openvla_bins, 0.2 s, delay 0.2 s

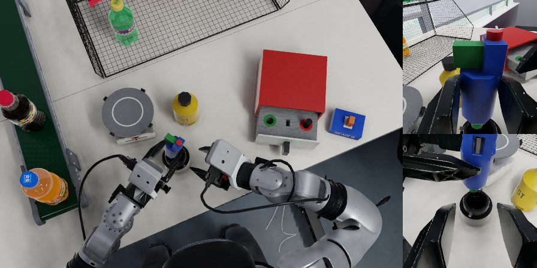R -4 52 819, -79 -22 56, 43 -86 27, 39. L -59 28 813, 55 -77 33, 82 57 -5, 32. Camera 941, 0 -29 -96

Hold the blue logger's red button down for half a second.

128 128 128 128 128 128 125 127 131 138 128 129 126 0
